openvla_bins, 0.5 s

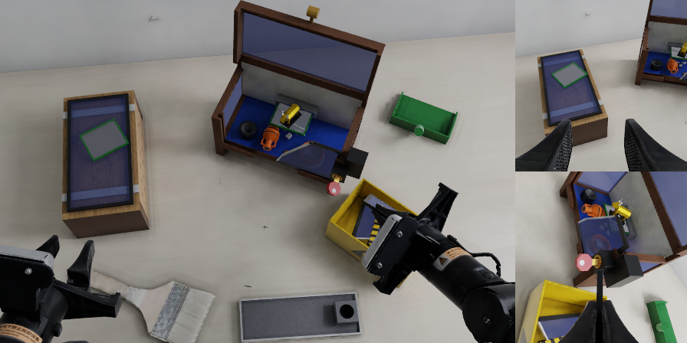R 177 60 823, -41 -43 80, 50 -84 -20, 4. L -225 94 699, 13 -58 80, 99 15 -5, 38. Camera 950, 0 -45 -89

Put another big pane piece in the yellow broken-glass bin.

117 141 166 129 143 127 0 128 128 128 128 128 128 97
